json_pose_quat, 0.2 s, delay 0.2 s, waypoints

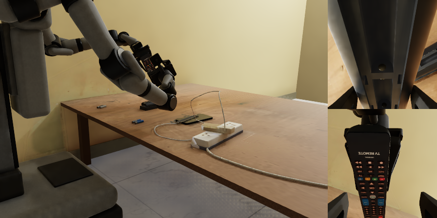R 508 -42 217, 24 91 34, 76 -40 51, 64. L 552 67 203, 20 -59 -78, -76 42 -51, 46. Camera -258 -1025 341, 62 75 -25, 77 -64 0
{"right": {"position": [0.508, -0.042, 0.217], "rotation": [0.294, -0.335, -0.464, -0.765], "gripper": 0.064}, "left": {"position": [0.552, 0.067, 0.203], "rotation": [0.047, 0.432, -0.840, 0.325], "gripper": 0.046}}

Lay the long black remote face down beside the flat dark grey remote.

{"right": {"position": [0.496, -0.077, 0.222], "rotation": [0.294, -0.341, -0.462, -0.764]}, "left": {"position": [0.551, 0.063, 0.205], "rotation": [0.046, 0.414, -0.852, 0.317], "gripper": 0.001}}
